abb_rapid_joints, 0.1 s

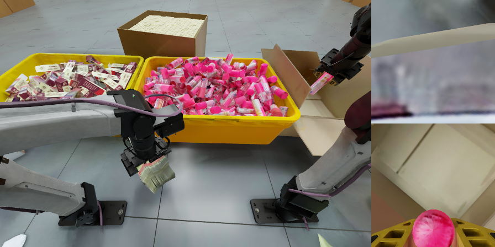R joints -25 105 114 -73 6 29, 379 -503 257, 36 -27 -89, -79 -59 -14, 29. L joints -60 82 64 -76 -6 -97, 125 129 122, 7 11 -99, 60 -80 -4, 79. Camera -87 13 566, 64 -1 -77, -1 -100 0
T_ROB_R: MoveAbsJ [-24.7,104.8,114.4,-73.1,5.8,29.1], vmax, fine, tool0;
T_ROB_R: g_MoveTo 28.6;
T_ROB_L: MoveAbsJ [-59.9,81.5,63.8,-75.7,-6.2,-96.8], vmax, fine, tool0;
T_ROB_L: g_MoveTo 79.2;

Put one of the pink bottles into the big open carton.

T_ROB_R: MoveAbsJ [-25.9,105.4,108.5,-64.7,5.6,24.4], vmax, fine, tool0;
T_ROB_R: g_MoveTo 21.7;
T_ROB_L: MoveAbsJ [-66.4,88.4,70.2,-74.1,-7.3,-103.4], vmax, fine, tool0;
T_ROB_L: g_MoveTo 72.3;
